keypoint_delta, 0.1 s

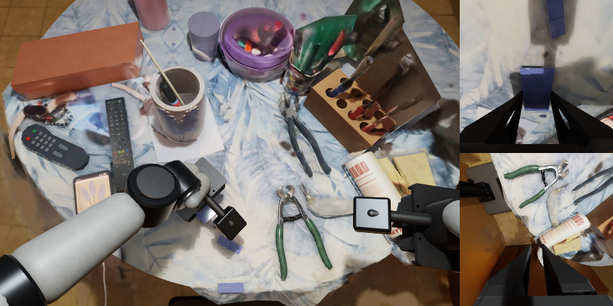R 281 464 46, 0 100 0, 15 0 99, 19. L -37 621 129, -1 100 0, -70 -1 -72, 48. Camera 638, 5 94 35, 100 -5 0

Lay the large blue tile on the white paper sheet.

R500500500499500496501500505 L501502500494500492510500508
